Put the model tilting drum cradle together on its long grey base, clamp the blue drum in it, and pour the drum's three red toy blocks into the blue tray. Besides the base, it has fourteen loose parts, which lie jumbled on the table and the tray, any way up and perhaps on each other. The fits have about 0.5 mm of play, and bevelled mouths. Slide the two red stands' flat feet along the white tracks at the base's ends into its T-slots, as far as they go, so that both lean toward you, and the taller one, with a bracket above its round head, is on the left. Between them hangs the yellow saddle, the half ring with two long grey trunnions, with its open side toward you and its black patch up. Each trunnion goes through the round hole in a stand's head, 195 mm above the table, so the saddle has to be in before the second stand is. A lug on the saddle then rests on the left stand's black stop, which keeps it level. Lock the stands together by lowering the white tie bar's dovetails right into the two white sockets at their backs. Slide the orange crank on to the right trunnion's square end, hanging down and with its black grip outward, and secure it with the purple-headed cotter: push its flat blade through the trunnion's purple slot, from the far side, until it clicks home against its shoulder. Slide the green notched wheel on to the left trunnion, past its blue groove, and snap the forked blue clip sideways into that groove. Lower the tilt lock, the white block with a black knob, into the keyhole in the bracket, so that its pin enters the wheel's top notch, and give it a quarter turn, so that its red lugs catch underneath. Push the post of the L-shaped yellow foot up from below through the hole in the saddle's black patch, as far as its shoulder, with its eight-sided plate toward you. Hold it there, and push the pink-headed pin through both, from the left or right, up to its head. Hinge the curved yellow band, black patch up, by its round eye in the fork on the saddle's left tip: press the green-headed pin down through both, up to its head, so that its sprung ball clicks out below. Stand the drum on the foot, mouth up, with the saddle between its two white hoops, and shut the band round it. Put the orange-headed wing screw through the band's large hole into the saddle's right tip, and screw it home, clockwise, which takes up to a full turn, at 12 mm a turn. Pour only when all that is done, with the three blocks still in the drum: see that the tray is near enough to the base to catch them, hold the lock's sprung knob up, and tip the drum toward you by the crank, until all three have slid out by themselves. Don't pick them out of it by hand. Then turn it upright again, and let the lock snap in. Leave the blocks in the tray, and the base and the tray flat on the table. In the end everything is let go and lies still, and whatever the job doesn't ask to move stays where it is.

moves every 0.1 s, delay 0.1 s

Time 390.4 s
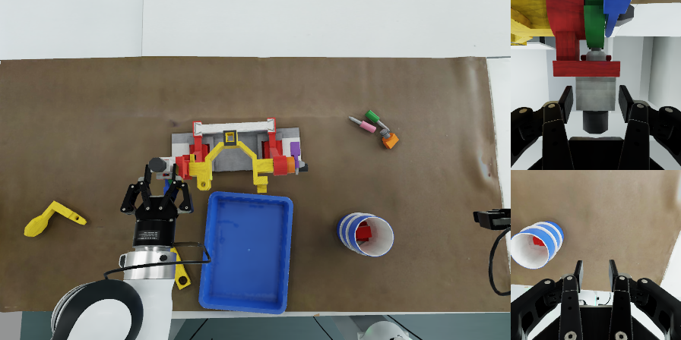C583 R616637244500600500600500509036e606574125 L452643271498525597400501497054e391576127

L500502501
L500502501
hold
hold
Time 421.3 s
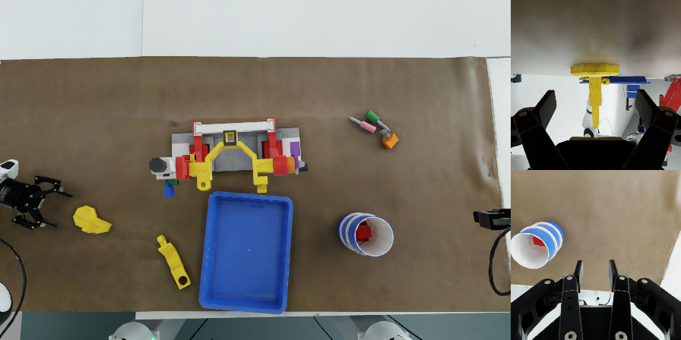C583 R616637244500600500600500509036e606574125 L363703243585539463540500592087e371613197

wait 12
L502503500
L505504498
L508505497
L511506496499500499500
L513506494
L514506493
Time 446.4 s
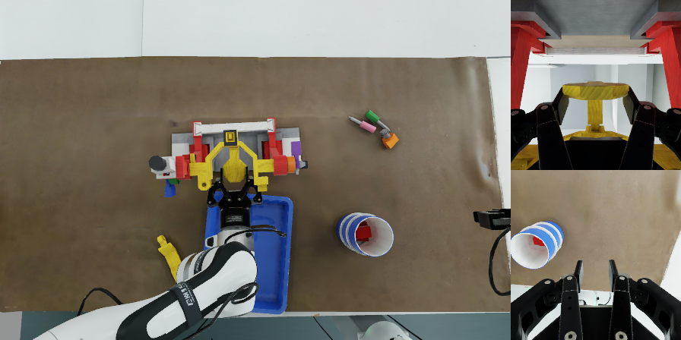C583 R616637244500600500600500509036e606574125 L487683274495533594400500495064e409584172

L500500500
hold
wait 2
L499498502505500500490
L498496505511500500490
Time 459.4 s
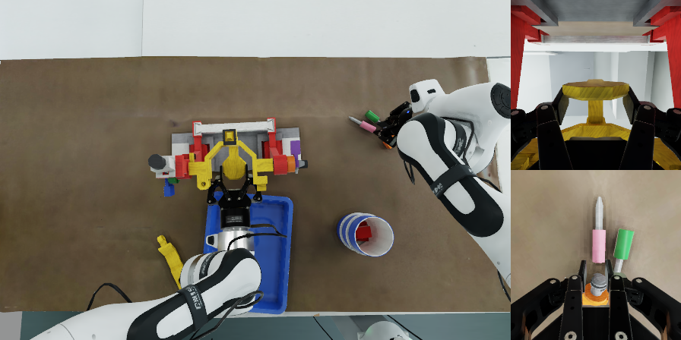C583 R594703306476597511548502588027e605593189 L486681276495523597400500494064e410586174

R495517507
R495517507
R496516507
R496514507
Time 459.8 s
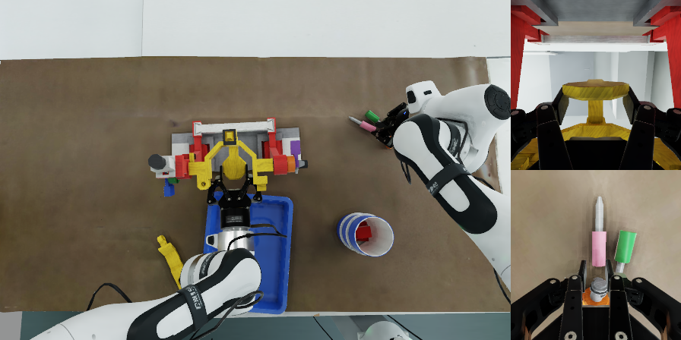C583 R594706306476597511548502588027e604594190 L486681276495523597400500494064e410586174

R496513507
R496511506
R496510506
R497509506
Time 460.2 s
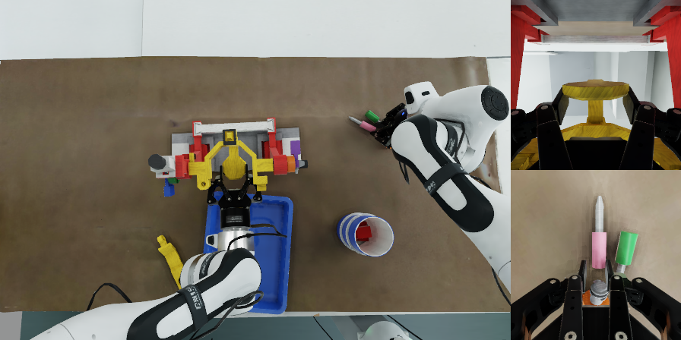C583 R593707306476597511548502588027e604594191 L486681276495523597400500494064e410586174

R497509506
R497509506
R497509505
R498507503
R499503501
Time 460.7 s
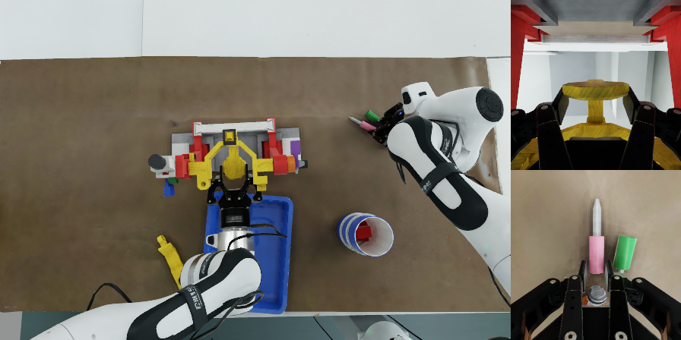C583 R593709308477596513548500588027e604595192 L486681276495523597400500494064e410586174

hold
R501498500
R501497500
R501497500
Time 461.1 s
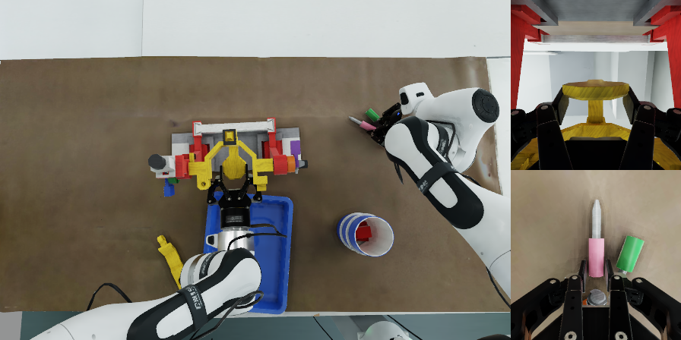C583 R592710308477596513548499588027e604595192 L486681276495523597400500494064e410586174

R501497500
R501497500
R501497499
R501497500
R501497499
R501497499
R501498499
R500498499
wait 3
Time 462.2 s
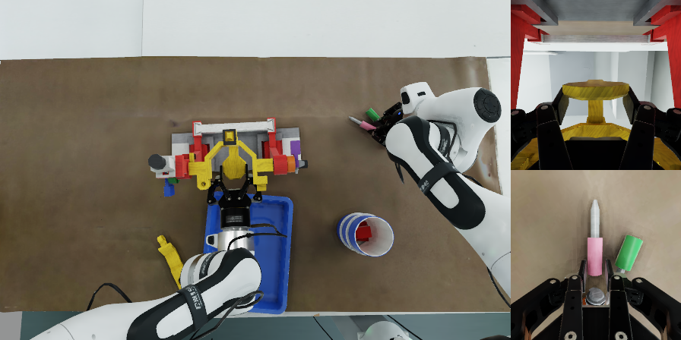C583 R593709308477596513548499588027e604595192 L486681276495523597400500494064e410586174

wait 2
R500501498499500500473
R500501498499500500473
R500501498499500500474
R500501498499500500482
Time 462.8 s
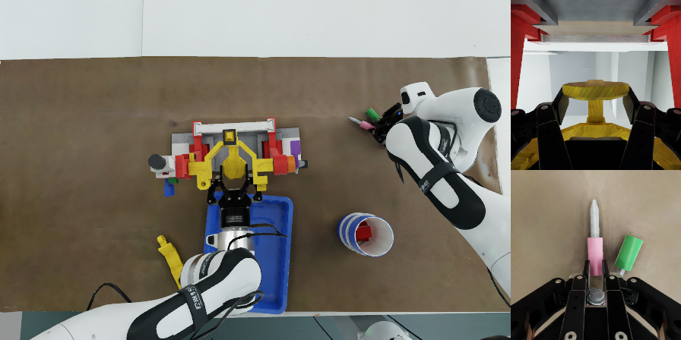C583 R593709308477596513548499588018e604595192 L486681276495523597400500494064e410586174

R500501499499500500482
R500501499499500500482
hold
hold
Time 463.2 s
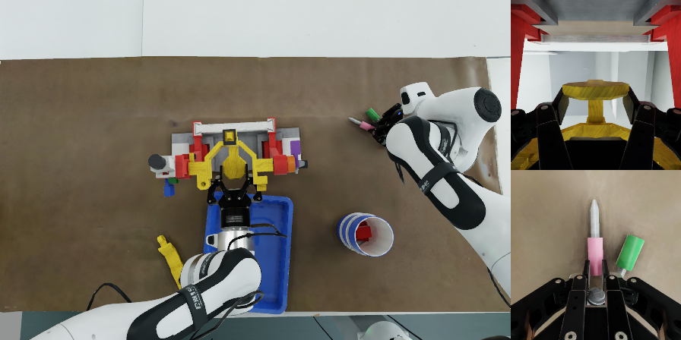C583 R593709308477596513548500588018e604595192 L486681276495523597400500494064e410586174

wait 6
R500495501
R500489501
R500483501
R501477501
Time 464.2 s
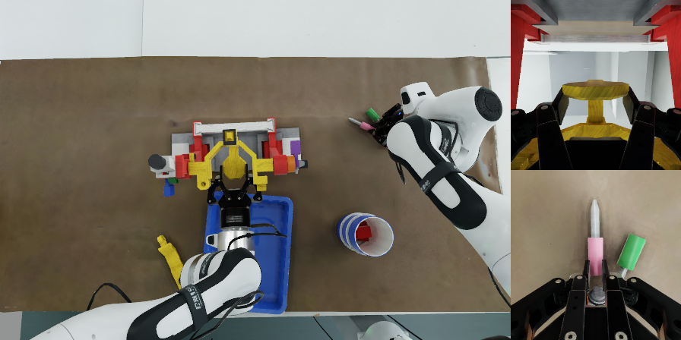C583 R592709307477597512548501588018e604595192 L486681276495523597400500494064e410586174

R500469499
R500462497
R496456494501500499490
R493452492
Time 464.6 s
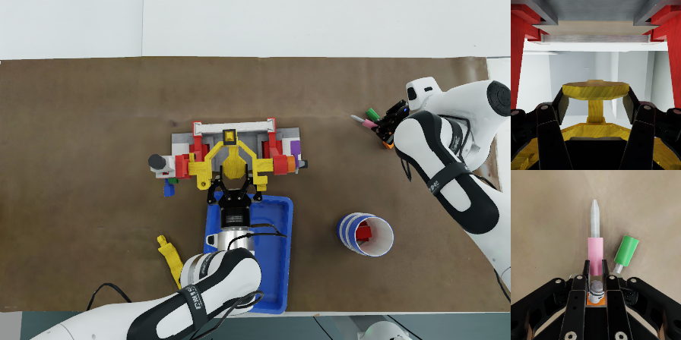C583 R592701308476596512547501588018e604593190 L486681276495523597400500494064e410586174

R480455494501497498490
R470459496502495497490
R454463500502491496490
R442465502502489496490
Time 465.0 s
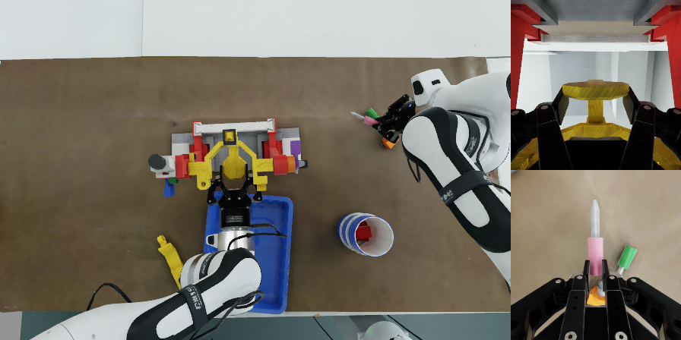C583 R586688306474596512542501591018e603589185 L486681276495523597400500494064e410586174

R432463502502487496490
R429461502503487497490
R429459499503487497490
R431459497504487496490
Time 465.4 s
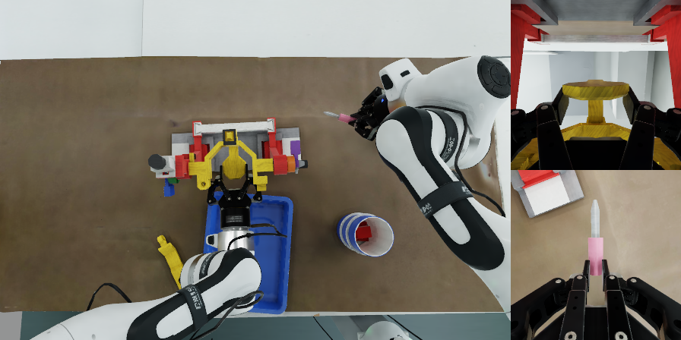C583 R564677305472596509528499596018e598588183 L486681276495523597400500494064e410586174

R432458493504487496490
R433458491504487496490
R437459488504488496490
R441461487504489496490
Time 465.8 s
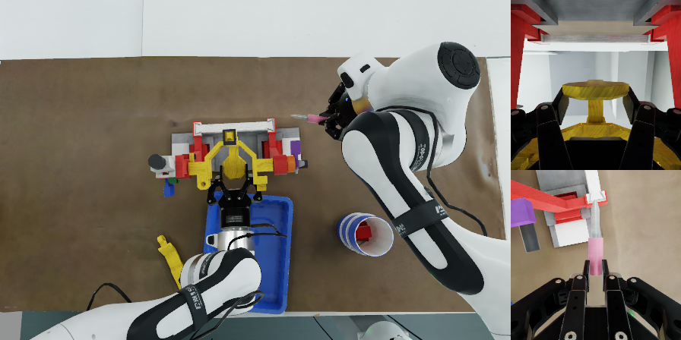C583 R541665302471596508512496599018e593588182 L486681276495523597400500494064e410586174

R448466487504490496490
R454470487504491497490
R462479489503493497490
R467487490503495497490
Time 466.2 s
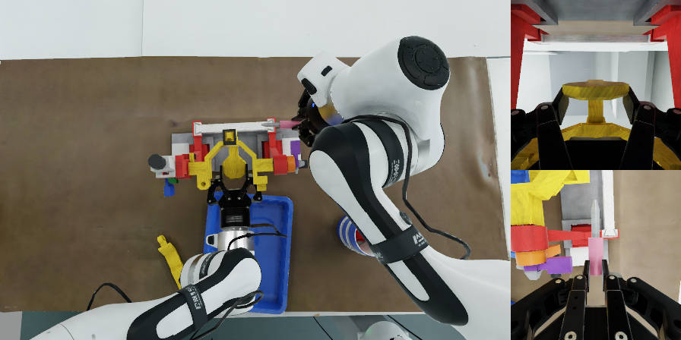C583 R523655295471596506499494600018e589588181 L486681276495523597400500494064e410586174

R475501493503497497490
R480512495503499497490
R487518498503501497490
R490522501503502497490
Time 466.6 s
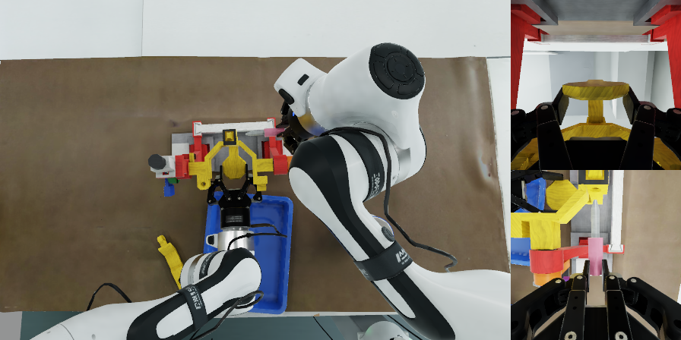C583 R515654291472596505494493600018e587588180 L486681276495523597400500494064e410586174

R493520504503502498490
R494517505503502498490
R495513506504502499490
R495511506504502499490
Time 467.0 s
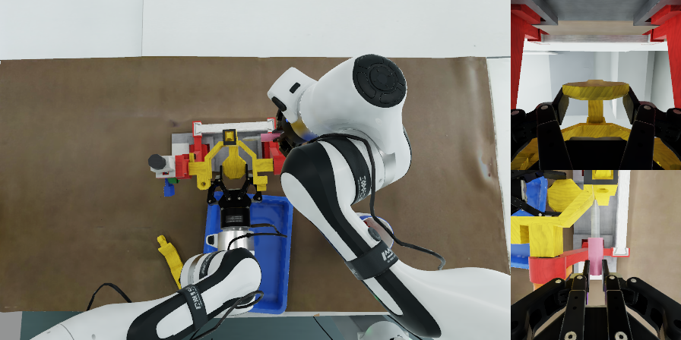C583 R514658289472596504493494600018e587589180 L486681276495523597400500494064e410586174

R496508506504502499490
R496506506504502499490
R497504506504502499490
R497504506504502499490
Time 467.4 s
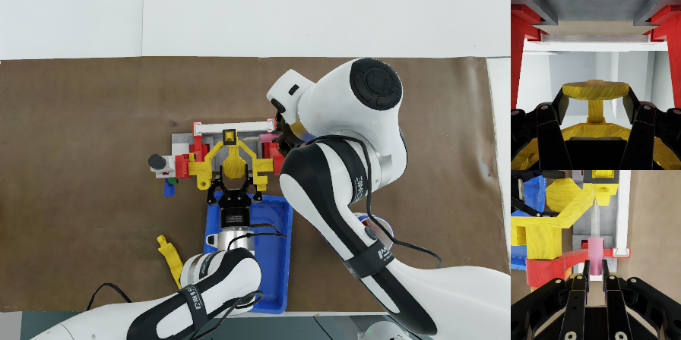C583 R513660290472596504493494600018e587589180 L486681276495523597400500494064e410586174

R497504506504502498490
R497504506504502498490
R497503504503502499490
R498502503
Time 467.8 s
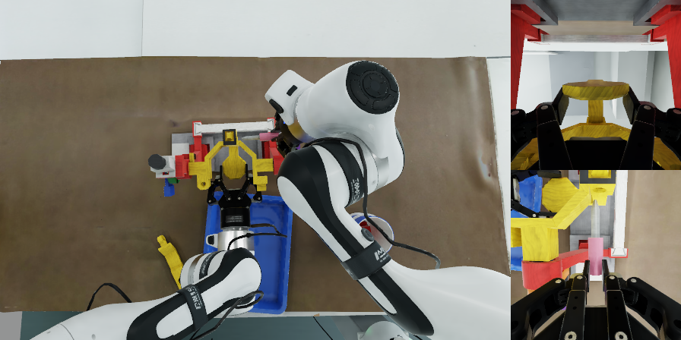C583 R513660290473596506494492599018e586589180 L486681276495523597400500494064e410586174

R500501502
R502500501
hold
hold
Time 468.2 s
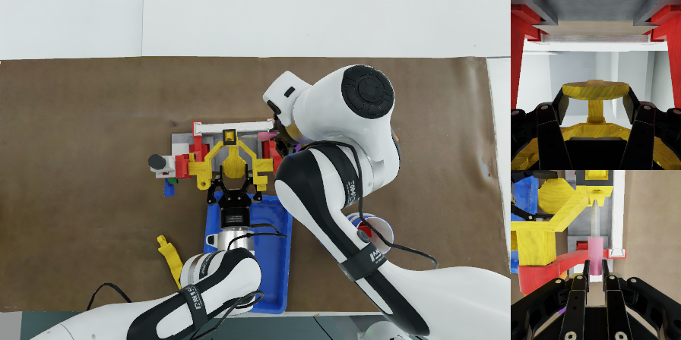C583 R512661291473596508495490599018e586589180 L486681276495523597400500494064e410586174

hold
R499499501
R496499501
R496499501
R496499501
R497499502
R497499502
R498499502
R498499502
R498499502
R498499502
R498500502
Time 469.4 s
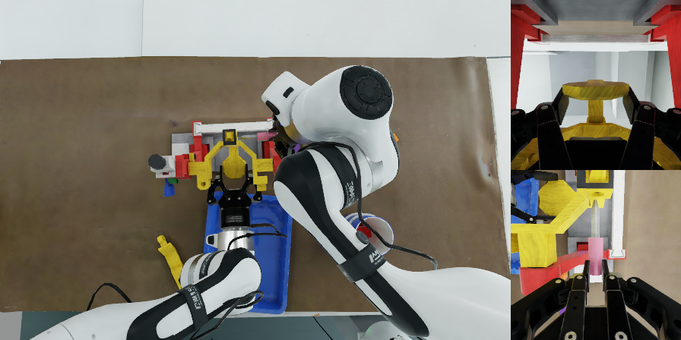C583 R512661291473596508495490599018e586589180 L486681276495523597400500494064e410586174

R499501502
hold
hold
hold
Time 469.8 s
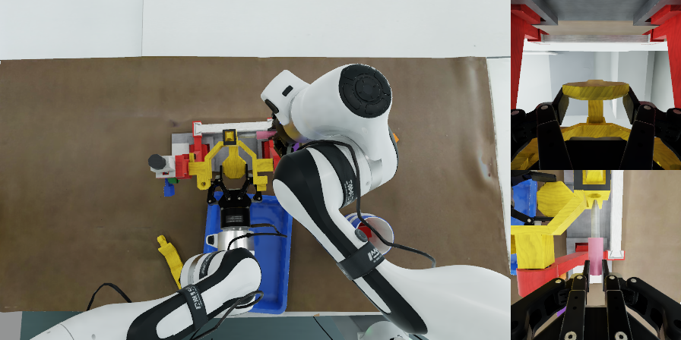C583 R511661292473596508495490599018e586589180 L486681276495523597400500494064e410586174

hold
R501499498
R501499498
R501500498
R501500498
R501500498
R501499498
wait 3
R499499499
R498500499
R496500499
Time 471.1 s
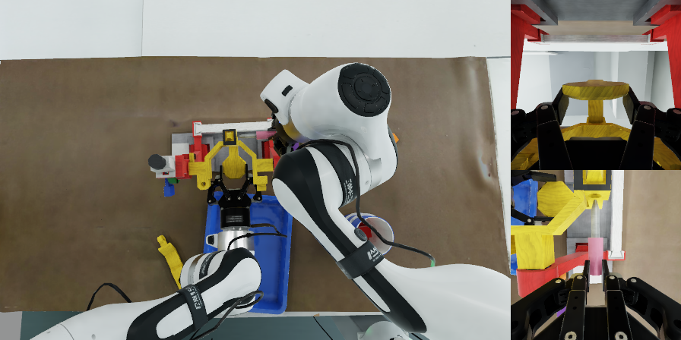C583 R511661291473596508495491599018e586589181 L486681276495523597400500494064e410586174

R496500499500500501490
R495501500
R495501500
R494501500500500502490
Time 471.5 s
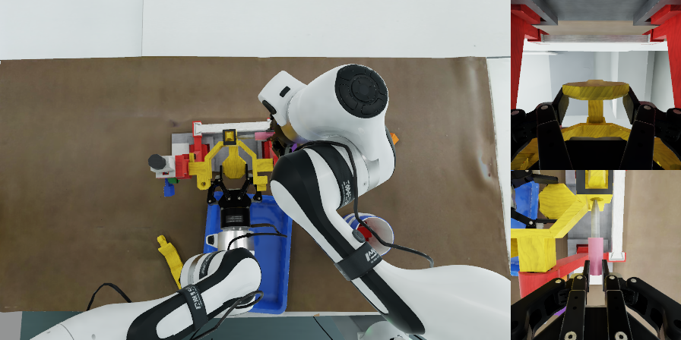C583 R510661291473596508495491599018e586589181 L486681276495523597400500494064e410586174

R493502501
R492502501
R491502502
R490502502
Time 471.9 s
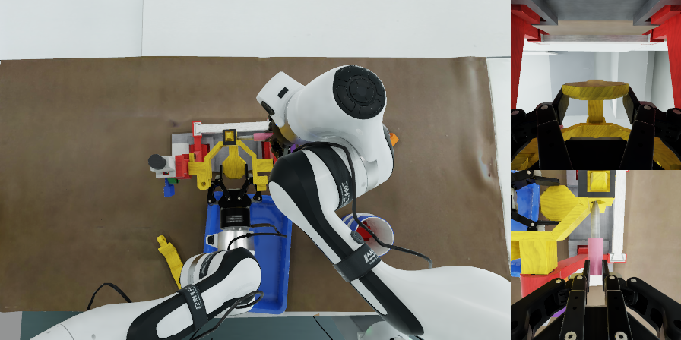C583 R510661290473596507494491599018e585589181 L486681276495523597400500494064e410586174

R487502502
R484502502
R482502502
R481502501
R482503501
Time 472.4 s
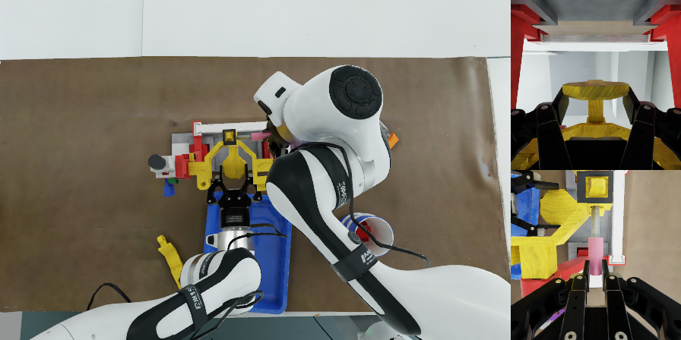C583 R508661291473596508495491599018e585590181 L486681276494523597400500494064e410586174

R482503500
R482502500
R483502500
R483502500
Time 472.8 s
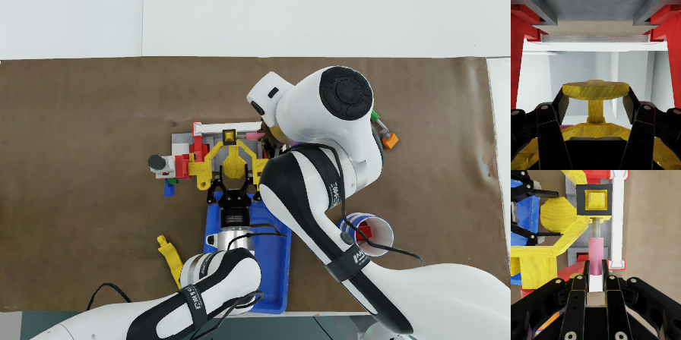C583 R505660290472596508495490599018e584591182 L486681276494523597400500494064e410586174

R485503500
R485503500
R485502499
R485502499499500502490
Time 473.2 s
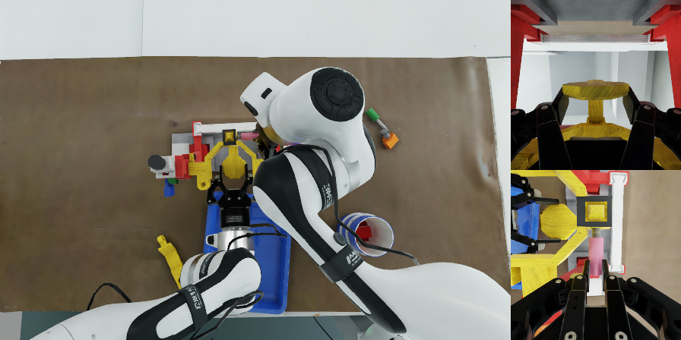C583 R502660290472596508495490599018e583592182 L486681276494523597400500494064e410586174

R485502498
R484502498
R483502497499499502490
R481501497
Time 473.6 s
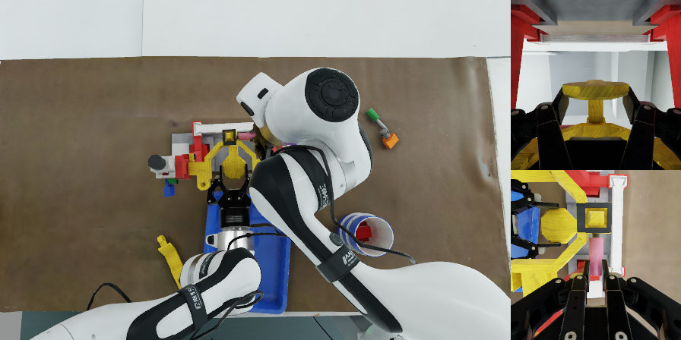C583 R500660290472596508495490599018e582592183 L486681276494523597400500494064e410586174

R479501496499498503490
R478501495499498503490
R477501494499498503490
R476501494499498503490
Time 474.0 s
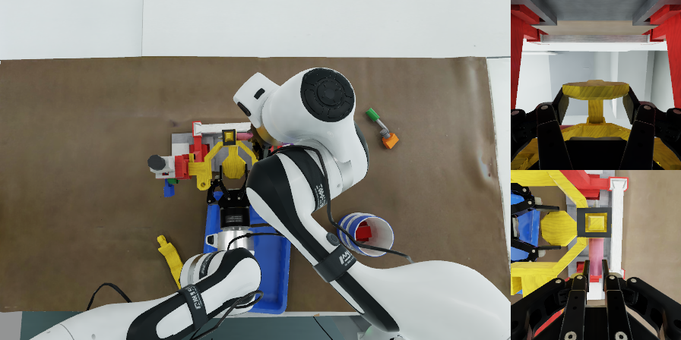C583 R499660290472596508495490599018e581593183 L486681276494523597400500494064e410586174

R474500493499498503490
R471500493499498504490
R469500492499498504490
R468500492499498504490 L502501500
